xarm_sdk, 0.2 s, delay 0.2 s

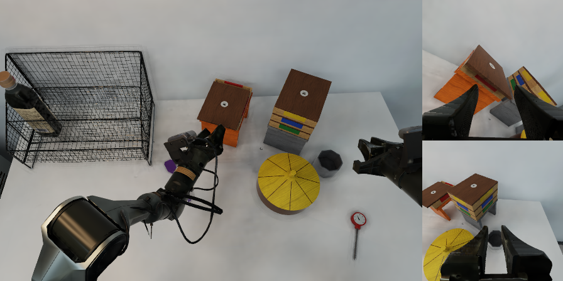R 313 -337 248, 84 10 -53, 12 -99 0, 21. L 426 -10 144, 86 -50 -7, -31 -62 72, 53. Camera 25 15 792, 50 -3 -87, -5 -100 0
right.set_servo_cartesian([313.1, -337.4, 248.1, 179.8, -57.9, 6.8])
right.set_gripper_position(177)
left.set_servo_cartesian([425.7, -10.3, 144.5, 95.2, -43.8, 56.3])
left.set_gripper_position(449)

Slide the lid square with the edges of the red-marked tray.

right.set_servo_cartesian([313.1, -337.4, 248.1, 179.7, -57.9, 6.8])
left.set_servo_cartesian([424.4, -10.1, 132.5, 114.9, -80.8, 43.0])
left.set_gripper_position(509)
